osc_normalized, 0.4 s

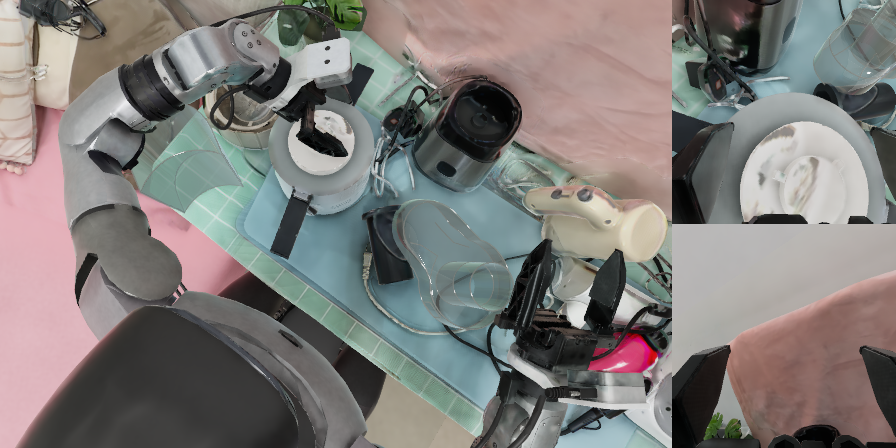R 267 -170 346, 85 36 39, 50 -79 -35, 76. L 304 111 173, 24 -69 -69, -82 -52 24, 79. Camera 100 -26 765, 15 11 -98, 59 -81 0

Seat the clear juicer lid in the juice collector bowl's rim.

[0.000, 0.000, 0.000, 0.000, 0.000, 0.000, -0.91, -0.054, -0.279, -0.044, 0.021, -0.028, -0.193, -1.00]
